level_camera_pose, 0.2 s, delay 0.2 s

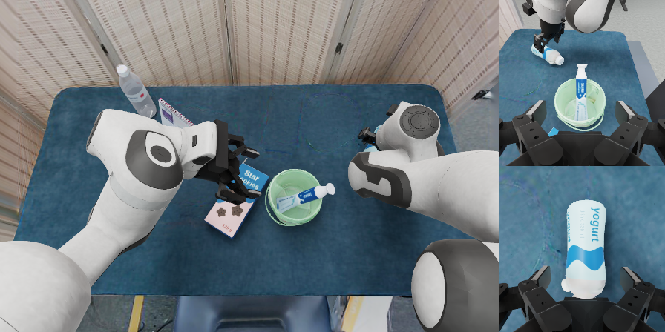R 376 805 390, 18 94 29, 84 0 -54, 85. L 5 613 235, 76 65 2, 3 -1 -100, 85. Camera 896, -1 92 38, 100 2 0
R594701347518594529584500446085 L501653309576565502503499400085

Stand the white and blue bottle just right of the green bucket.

R595709349518594529584500446085
